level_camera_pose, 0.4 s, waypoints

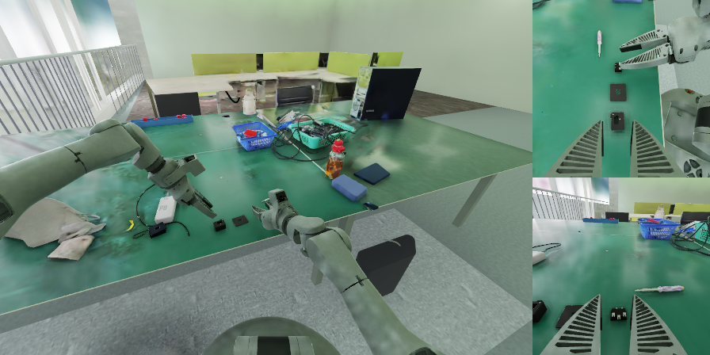R -18 550 644, -40 42 81, 89 0 45, 48. L -193 509 577, 45 87 22, 44 -1 -90, 45. Base. Camera 608, 0 54 84, 100 -1 0
R496638411460542581589500545048 L452627394545587522544499410045 B500500500

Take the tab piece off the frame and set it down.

R498628406460542581590500545049 L452627394545587521544499410047
